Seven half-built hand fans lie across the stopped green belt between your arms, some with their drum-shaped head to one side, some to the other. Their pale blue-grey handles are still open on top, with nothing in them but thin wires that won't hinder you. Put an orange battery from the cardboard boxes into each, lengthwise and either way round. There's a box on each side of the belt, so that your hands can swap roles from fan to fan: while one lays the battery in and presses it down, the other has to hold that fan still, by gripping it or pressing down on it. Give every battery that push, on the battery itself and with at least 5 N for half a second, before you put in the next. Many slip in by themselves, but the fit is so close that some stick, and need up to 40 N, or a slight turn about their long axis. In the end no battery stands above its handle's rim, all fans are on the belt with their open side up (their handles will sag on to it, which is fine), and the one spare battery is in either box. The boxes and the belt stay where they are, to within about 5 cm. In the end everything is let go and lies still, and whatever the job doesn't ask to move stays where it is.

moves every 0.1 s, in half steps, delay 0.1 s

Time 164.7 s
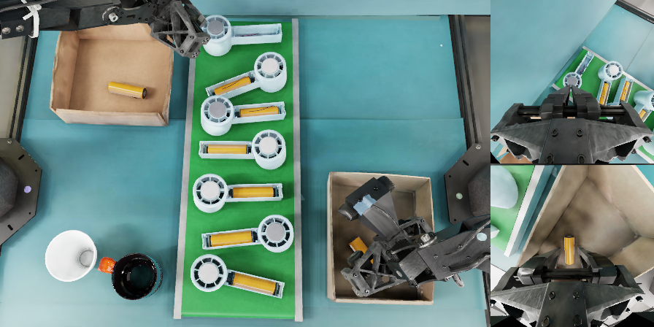C574 R548694261483598506581511557037 L478668362553576538559499419000

R504500493
R502500492
R502500492
R502500492
R502500492
R502500494
R504500495
R504500495
R503500497
R501500496
R501500496
R501500496
R502500494
R503500497
R501500496
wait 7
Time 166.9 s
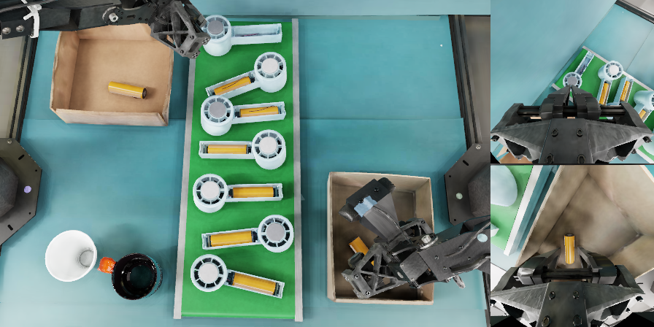C574 R549694260483598505581511557037 L478668362553576538559499419000

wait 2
R500500500502500501462
R500500500500500500462
R500498500500500500476
R502500501501500498480
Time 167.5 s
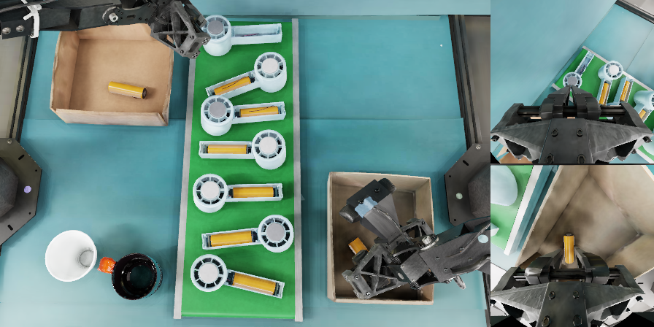C574 R549694260483598506581511557021 L478668362553576538559499419000

R499500502501500498480
R500500500500500500480
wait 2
R502478501
R500458500
R496418499
R490388497
